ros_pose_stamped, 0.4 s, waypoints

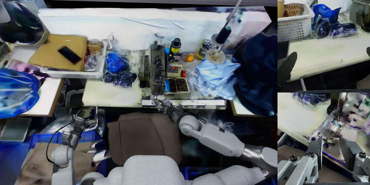R 497 -83 140, 68 43 -59, 53 -85 0, 29. L 418 337 155, 93 -24 -28, -25 -97 1, 100. Camera 55 37 1089, 47 0 -88, 3 -100 1
right_pose: {position: {x: 0.4974, y: -0.0827, z: 0.1396}, orientation: {x: -0.856, y: -0.247, z: -0.435, w: 0.128}}
right_gripper: {position: 0.0295}
left_pose: {position: {x: 0.4180, y: 0.3367, z: 0.1547}, orientation: {x: 0.794, y: -0.098, z: 0.595, w: 0.080}}
left_gripper: {position: 0.1004}

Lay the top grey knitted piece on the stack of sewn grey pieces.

right_pose: {position: {x: 0.4869, y: -0.0906, z: 0.1540}, orientation: {x: -0.857, y: -0.244, z: -0.436, w: 0.125}}
right_gripper: {position: 0.0299}
